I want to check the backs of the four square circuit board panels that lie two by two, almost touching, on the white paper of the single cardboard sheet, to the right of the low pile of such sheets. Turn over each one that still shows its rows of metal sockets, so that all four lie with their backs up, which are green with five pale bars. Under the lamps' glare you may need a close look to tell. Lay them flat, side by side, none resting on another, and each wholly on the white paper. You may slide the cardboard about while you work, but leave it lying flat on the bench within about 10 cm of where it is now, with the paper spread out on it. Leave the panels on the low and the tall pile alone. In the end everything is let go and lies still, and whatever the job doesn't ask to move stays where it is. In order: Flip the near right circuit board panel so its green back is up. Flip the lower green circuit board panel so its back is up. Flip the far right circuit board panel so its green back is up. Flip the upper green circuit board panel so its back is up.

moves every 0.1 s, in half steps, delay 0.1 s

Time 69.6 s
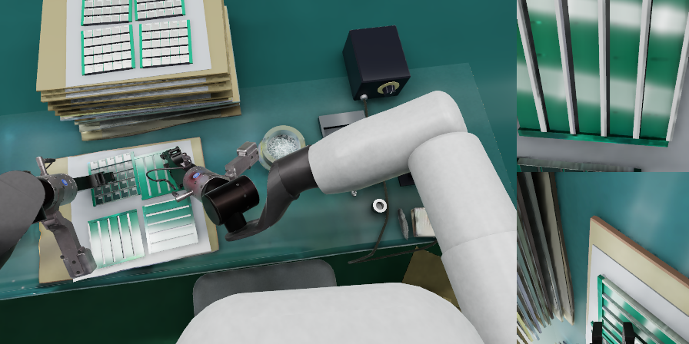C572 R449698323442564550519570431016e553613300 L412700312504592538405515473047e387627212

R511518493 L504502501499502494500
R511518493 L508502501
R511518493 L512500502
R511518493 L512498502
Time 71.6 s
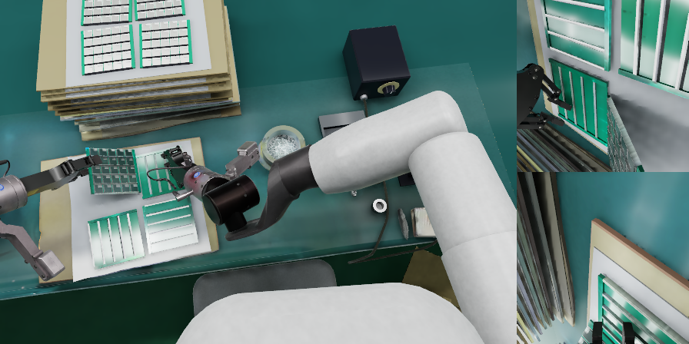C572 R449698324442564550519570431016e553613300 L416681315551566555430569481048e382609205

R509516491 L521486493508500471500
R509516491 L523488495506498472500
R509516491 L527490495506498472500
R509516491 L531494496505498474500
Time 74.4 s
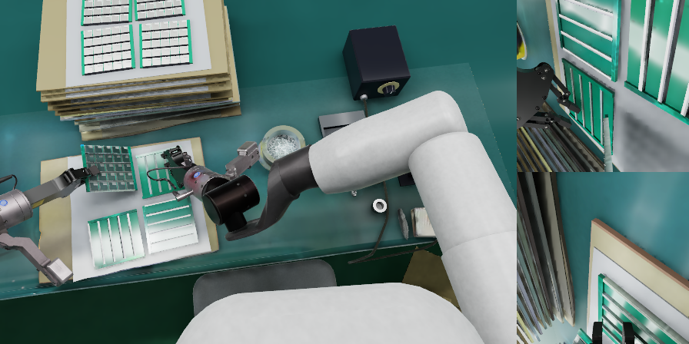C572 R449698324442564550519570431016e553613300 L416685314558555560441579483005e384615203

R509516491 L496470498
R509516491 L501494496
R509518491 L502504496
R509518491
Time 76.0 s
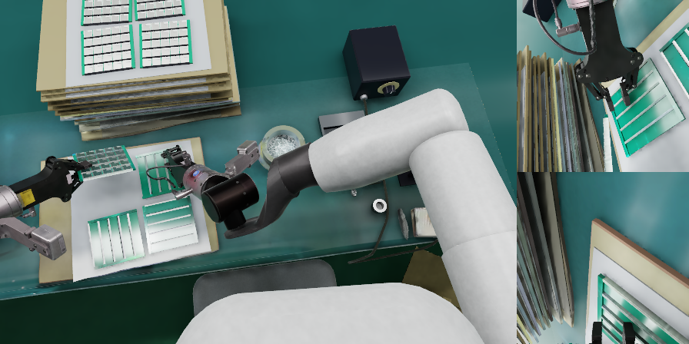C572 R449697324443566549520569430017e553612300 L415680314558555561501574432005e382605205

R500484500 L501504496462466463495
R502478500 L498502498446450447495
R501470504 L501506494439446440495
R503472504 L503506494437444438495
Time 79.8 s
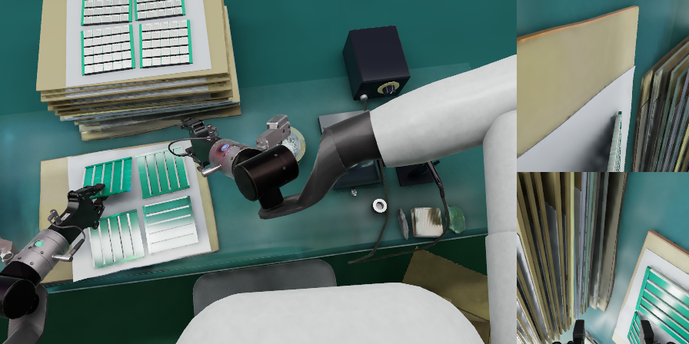C572 R464676327442566549520569430046e571596302 L418693304525556579486422561017e413642175

L504516488492500497500
L504518484492500497500e534526500
L502520482494500499500e549532498
L502508488
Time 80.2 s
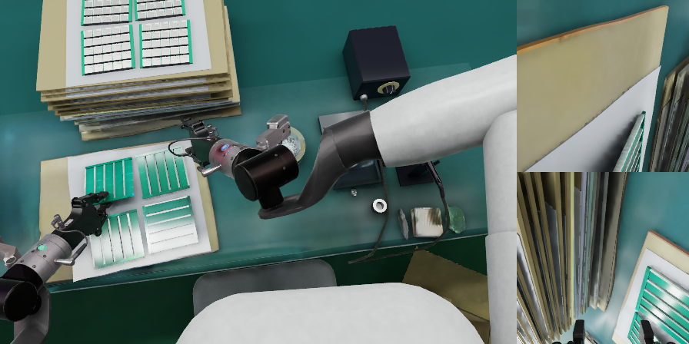C572 R464676327442566549520569430046e571596302 L419697301526560575485425565017e419646175

L502502486
L504500482e535512490
L505500480e543516491
L504488486
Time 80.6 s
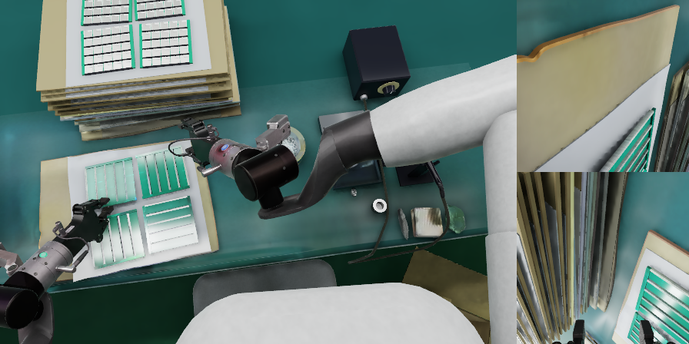C572 R464676328442566549520569430046e571596302 L419697298526561575485426565017e425648173

L501478490
L501474492500500498514
L501474496498500500514e526516505
L500474498498500500510e531522510
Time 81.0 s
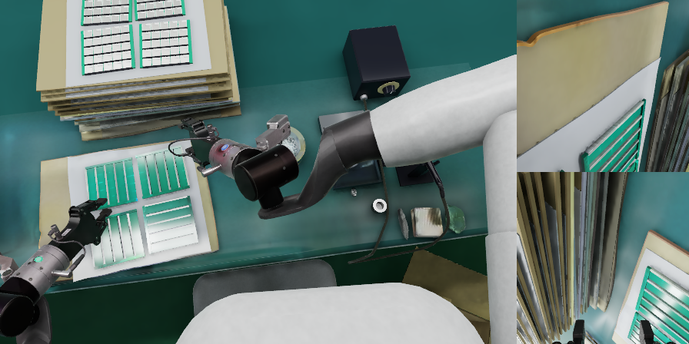C572 R464676328442566549520569430046e571596302 L419693296526560575484426565025e428649172

L501476506
L496480503502496500510
L492476501500494500510
L492472501500494500507e529518512
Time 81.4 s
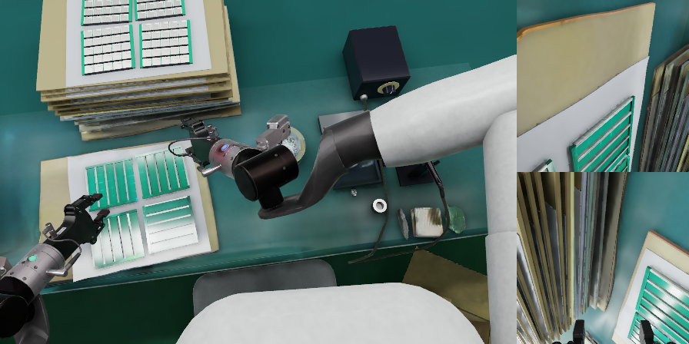C572 R464676328442566549520569430046e571596302 L419689297525560576483426565036e432652173

L492476499500494500500e536524515
L489476505502490500505
L485480504502490500505
L488484502500490500500
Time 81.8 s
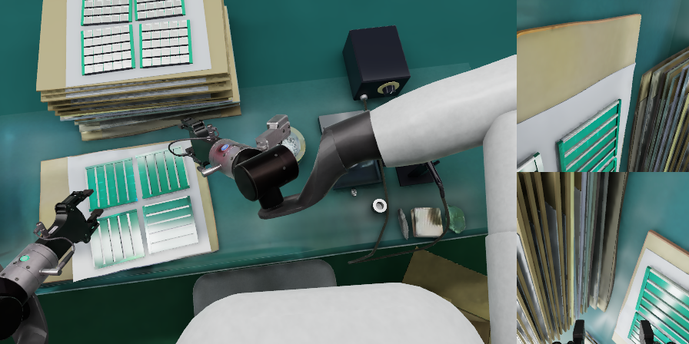C572 R464676328442566549520569430046e571596302 L417684297520560577479426564042e437655175

L488486502500490500500e528518516
L490488503500492500500e530520518
L491486505502492498500
L492490501
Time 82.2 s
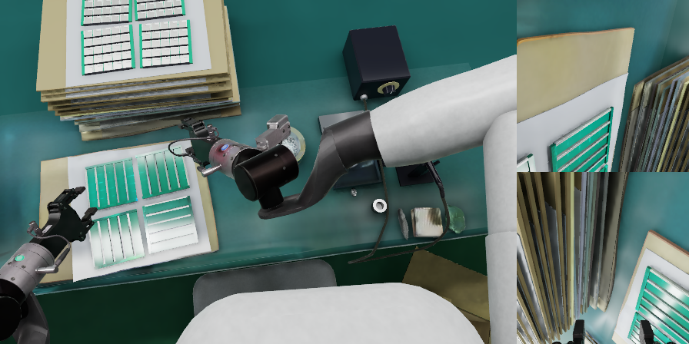C572 R464676328442566549520569430046e571596302 L414682297515560578475426562044e441657177

L494492501500494500500
L492494501500494500500
L494494501500494500500
L494494501e511508509
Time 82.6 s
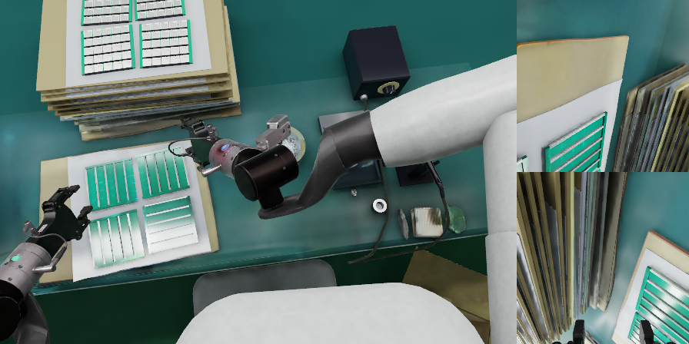C572 R464676328442566549520569430046e571596302 L412680297512560579473425561044e442657177

L494494501500496500500
L492492503500494500500
L494494501500494500500
L494494501500494500500
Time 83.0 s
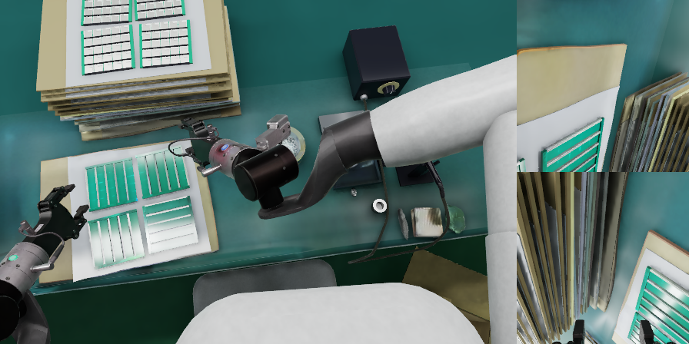C572 R464676328442566549520569430046e571596302 L411679297509560579470426560044e444658179

L494494501500494500500
L494494503500494500500
L494494501
L494494501500496498500
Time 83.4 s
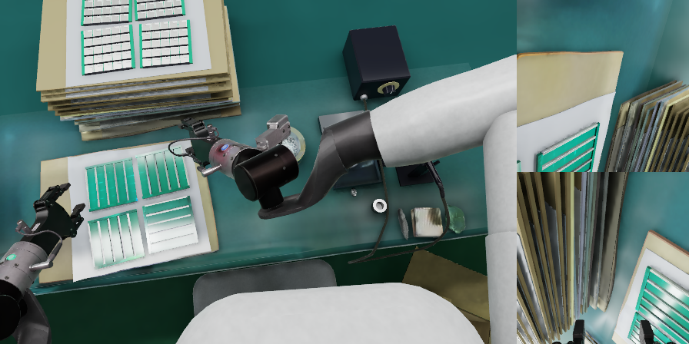C572 R464676328442566549520569430046e571596302 L409678298506560579468426559044e445659179

L496496501
hold
hold
hold
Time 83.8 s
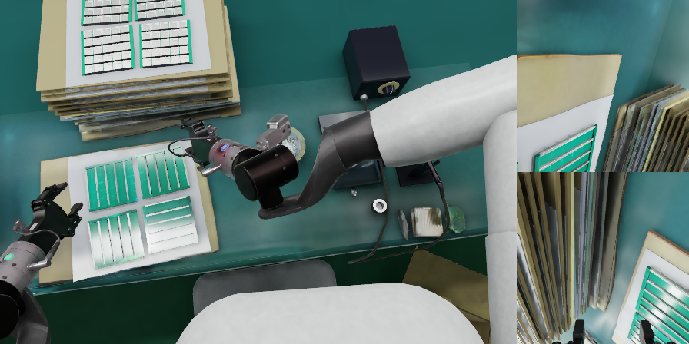C572 R464676328442566549520569430046e571596302 L409678298505560580467426558044e445659179

hold
hold
hold
hold
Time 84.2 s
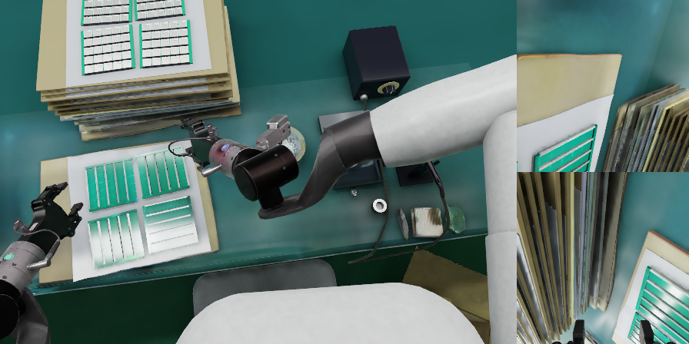C572 R464676328442566549520569430046e571596302 L409678298505560580467426558044e445659180

hold
hold
hold
hold
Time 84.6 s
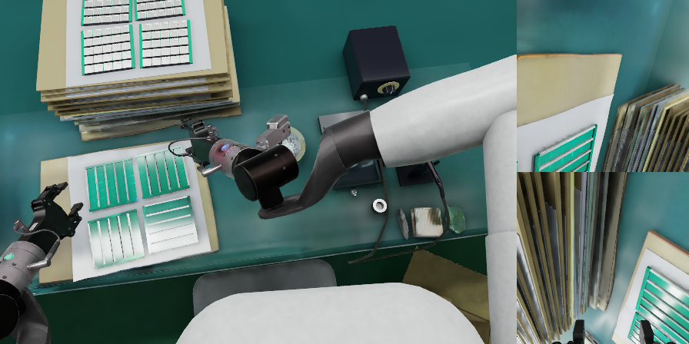C572 R464676328442566549520569430046e571596302 L409678298505560580467426558044e445659180

hold
hold
hold
hold
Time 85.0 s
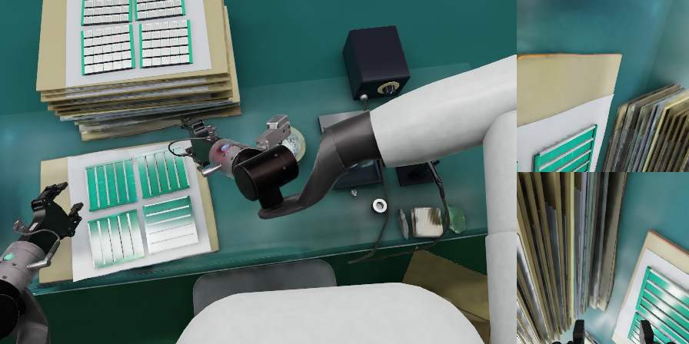C572 R464676328442566549520569430046e571596302 L409678298505560580467426558044e445659180

done
